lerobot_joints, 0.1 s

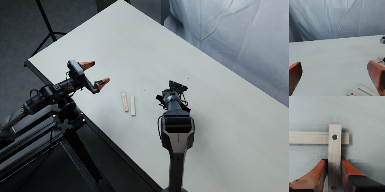R joints 43 123 -77 -15 33 40, 357 -21 15, 31 7 -95, 25 -97 1, 18. L joints -2 1 0 0 14 0, 181 272 202, 98 -14 -17, -15 -99 -2, 100. Camera -161 -305 1074, 38 35 -86, 68 -73 0
{"right_j1.pos": 42.7, "right_j2.pos": 123.2, "right_j3.pos": -76.9, "right_j4.pos": -15.0, "right_j5.pos": 33.5, "right_j6.pos": 39.6, "right_grip.pos": 18, "left_j1.pos": -1.9, "left_j2.pos": 1.4, "left_j3.pos": 0.0, "left_j4.pos": 0.2, "left_j5.pos": 14.1, "left_j6.pos": -0.3, "left_grip.pos": 100}

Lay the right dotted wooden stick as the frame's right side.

{"right_j1.pos": 42.7, "right_j2.pos": 123.2, "right_j3.pos": -76.9, "right_j4.pos": -15.0, "right_j5.pos": 33.4, "right_j6.pos": 39.6, "right_grip.pos": 33, "left_j1.pos": -1.9, "left_j2.pos": 1.4, "left_j3.pos": 0.0, "left_j4.pos": 0.2, "left_j5.pos": 14.1, "left_j6.pos": -0.3, "left_grip.pos": 100}
